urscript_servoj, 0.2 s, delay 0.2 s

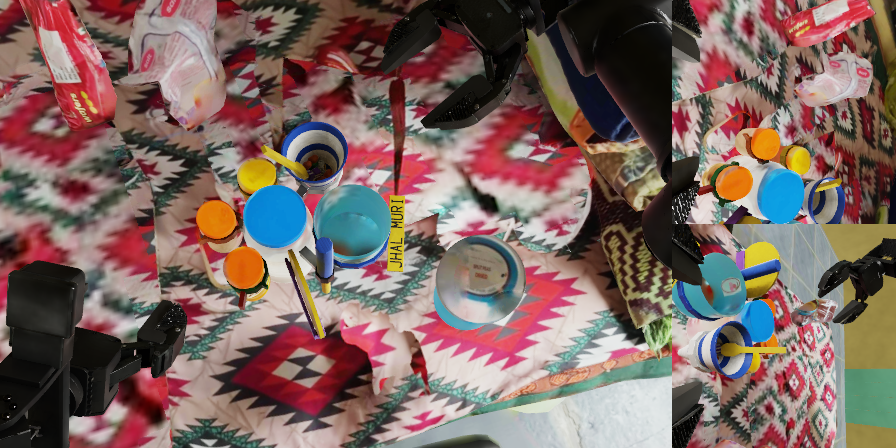R joints -71 -27 71 -25 -49 -19 101, 520 -154 240, -28 87 -40, 96 26 -9, 82. L joints -118 87 -137 -150 97 24 46, 367 187 229, 67 -23 -71, -41 -91 -10, 81. Camera 158 6 865, 34 -8 -94, -23 -97 0
servoj([-1.2307, -0.4658, 1.2441, -0.4369, -0.8618, -0.3234, 1.7671]) # right
rq_move(2) # right
servoj([-2.0619, 1.5102, -2.3864, -2.6216, 1.6893, 0.4219, 0.8018]) # left
rq_move(5) # left

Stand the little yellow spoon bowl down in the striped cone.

servoj([-1.2289, -0.4780, 1.2459, -0.4620, -0.8617, -0.3128, 1.7568]) # right
rq_move(1) # right
rq_move(0) # left
